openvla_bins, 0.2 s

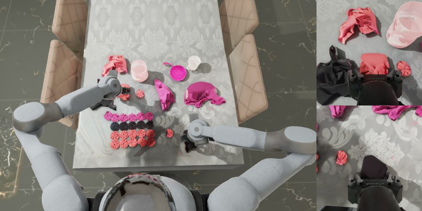R 170 182 1226, 1 27 96, 100 -10 1, 69. L -213 -80 1328, 3 1 100, 100 4 -3, 81. Camera 1236, -1 -34 -94

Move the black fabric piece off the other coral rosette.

128 128 128 128 128 128 253 128 127 127 128 128 128 252
